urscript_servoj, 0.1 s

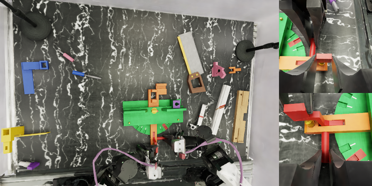R joints 25 89 30 2 -53 -46, 202 -73 21, -5 86 -50, 100 2 -8, 12. L joints -45 87 21 45 41 14, 170 -13 75, 4 -97 -26, -100 -5 1, 25. Camera 458 179 723, -6 -18 -98, 2 -98 18
servoj([0.4399, 1.5575, 0.5267, 0.0379, -0.9284, -0.7956]) # right
rq_move(221) # right
servoj([-0.7837, 1.5182, 0.3711, 0.7861, 0.7099, 0.2377]) # left
rq_move(185) # left

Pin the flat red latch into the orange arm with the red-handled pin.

servoj([0.4402, 1.5645, 0.5230, 0.0439, -0.9279, -0.7931]) # right
rq_move(169) # right
rq_move(255) # left
